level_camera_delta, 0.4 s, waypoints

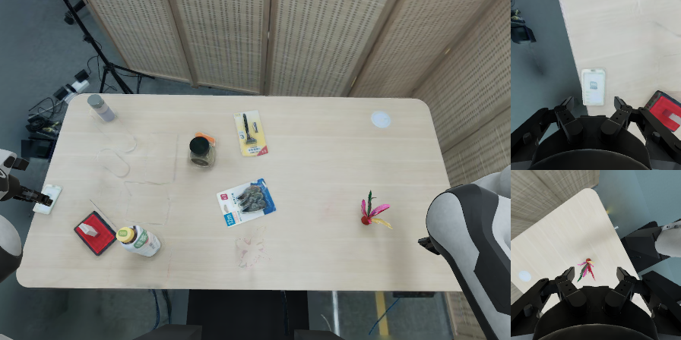R 401 620 125, 0 100 0, -51 0 -86, 85. L -664 837 242, 3 100 0, 98 -3 -20, 83. Camera 882, 1 92 38, 100 -1 0

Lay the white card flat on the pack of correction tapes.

R499501500500500500499 L494538502501501503499
